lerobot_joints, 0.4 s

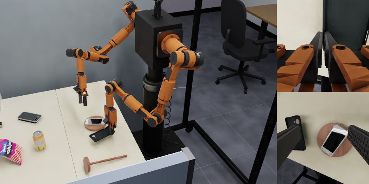R joints 147 -95 -116 -69 37 105 29, 492 -9 183, 12 35 -93, 15 -93 -33, 70. L joints -103 -92 144 -106 -10 115 -74, 369 177 60, 0 0 -100, 28 -96 0, 3. Torso joints 30. Base. Camera 753 1531 1319, -32 -76 -56, -92 38 0
{"right_j1.pos": 147.3, "right_j2.pos": -95.4, "right_j3.pos": -115.9, "right_j4.pos": -68.6, "right_j5.pos": 36.6, "right_j6.pos": 104.6, "right_j7.pos": 29.3, "right_grip.pos": 97, "left_j1.pos": -103.3, "left_j2.pos": -92.0, "left_j3.pos": 143.8, "left_j4.pos": -106.2, "left_j5.pos": -10.2, "left_j6.pos": 115.4, "left_j7.pos": -73.9, "left_grip.pos": 4, "t1.pos": 30.0, "forward.pos": 0.0, "left.pos": 0.0, "turn_left.pos": 0.0}

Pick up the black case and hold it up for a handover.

{"right_j1.pos": 147.3, "right_j2.pos": -95.4, "right_j3.pos": -115.9, "right_j4.pos": -68.6, "right_j5.pos": 36.6, "right_j6.pos": 104.6, "right_j7.pos": 29.3, "right_grip.pos": 100, "left_j1.pos": -106.0, "left_j2.pos": -94.3, "left_j3.pos": 144.9, "left_j4.pos": -103.0, "left_j5.pos": -12.3, "left_j6.pos": 115.4, "left_j7.pos": -64.1, "left_grip.pos": 0, "t1.pos": 30.0, "forward.pos": -0.1, "left.pos": 0.1, "turn_left.pos": 0.0}
